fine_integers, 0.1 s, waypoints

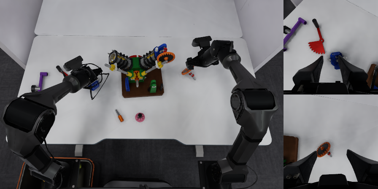R 481 -274 84, 28 8 -96, 23 -97 -1, 93. L 393 262 76, 37 31 -87, 60 -80 -4, 45. Camera -1 3 849, 39 -1 -92, 1 -100 2
48120,-27409,8409,-30426,-3450,-4524,9282,39350,26164,7624,-27282,-8893,-6898,4498

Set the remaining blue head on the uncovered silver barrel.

48114,-27345,8389,-30467,-3249,-4482,9350,40271,25106,6829,-27035,-9963,-6715,4422
